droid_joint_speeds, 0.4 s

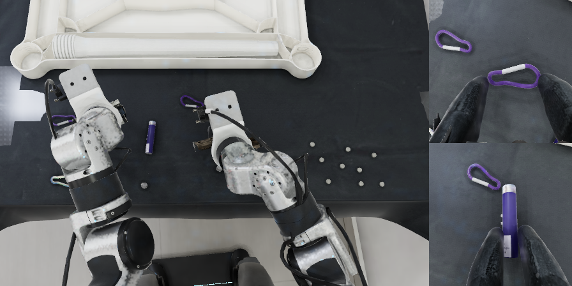R joints -49 -16 15 1 60 66 -45, 359 -55 36, 63 12 -77, 20 -98 1, 12. L joints -72 -4 39 21 -4 79 34, 400 151 48, 45 18 -88, 36 -93 -1, 47. Camera 149 -8 719, 26 -5 -96, -11 -99 3

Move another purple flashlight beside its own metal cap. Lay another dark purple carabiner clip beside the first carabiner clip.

[-0.03, -0.18, 0.11, -0.03, -0.01, 0.03, 0.29, 1.00, 0.19, 0.34, -0.30, -0.18, -0.15, 0.29, -0.38, 0.49]
